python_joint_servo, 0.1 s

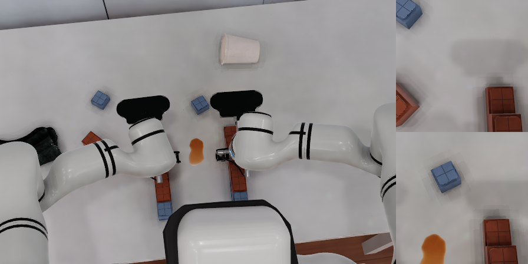R joints 56 105 -145 -80 -134 -73 259, 342 -89 37, 21 0 -98, -3 -100 0, 46. L joints -60 -106 145 73 131 69 -254, 350 78 37, 21 -1 -98, -1 -100 0, 47. Camera -11 40 1162, 35 -5 -94, -13 -99 0
right.servo_j([0.979, 1.828, -2.539, -1.393, -2.346, -1.277, 4.517])
right.gripper.move(0.046)
left.servo_j([-1.050, -1.846, 2.538, 1.281, 2.285, 1.203, -4.429])
left.gripper.move(0.047)

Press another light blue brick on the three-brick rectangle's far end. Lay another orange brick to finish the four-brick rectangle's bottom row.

right.servo_j([0.983, 1.816, -2.532, -1.423, -2.342, -1.297, 4.527])
right.gripper.move(0.047)
left.servo_j([-1.056, -1.834, 2.530, 1.305, 2.279, 1.222, -4.436])
left.gripper.move(0.046)
